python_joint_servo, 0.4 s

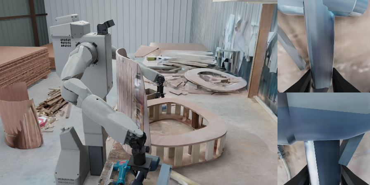R joints -33 -78 49 52 -3 21 70, 462 -802 117, 6 13 -99, 98 -18 4, 41. L joints 35 61 -60 -92 -8 14 66, 510 336 25, -2 -21 -98, -99 15 -1, 31. Camera 560 -1745 881, -11 93 -34, 99 12 0
right.servo_j([-0.567, -1.365, 0.856, 0.900, -0.053, 0.373, 1.229])
right.gripper.move(0.041)
left.servo_j([0.614, 1.068, -1.048, -1.606, -0.136, 0.240, 1.155])
left.gripper.move(0.031)

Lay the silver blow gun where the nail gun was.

right.servo_j([-0.590, -1.322, 0.858, 0.854, -0.007, 0.385, 1.241])
right.gripper.move(0.000)
left.servo_j([0.604, 1.069, -1.060, -1.602, -0.144, 0.254, 1.160])
left.gripper.move(0.000)
